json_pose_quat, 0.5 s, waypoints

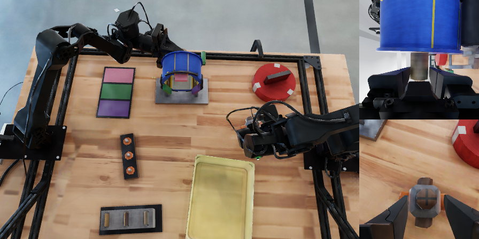R 64 -233 94, 57 17 -80, 34 -94 4, 37. L 289 18 130, -32 -95 1, 1 -1 -100, 30. Camera -232 -10 863, 37 3 -93, 4 -100 -1
{"right": {"position": [0.064, -0.233, 0.094], "rotation": [0.034, -0.934, -0.169, -0.313], "gripper": 0.037}, "left": {"position": [0.289, 0.018, 0.130], "rotation": [0.108, -0.117, -0.695, 0.701], "gripper": 0.030}}

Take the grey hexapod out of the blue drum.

{"right": {"position": [0.056, -0.236, 0.084], "rotation": [0.064, -0.866, -0.126, -0.479]}, "left": {"gripper": 0.000}}
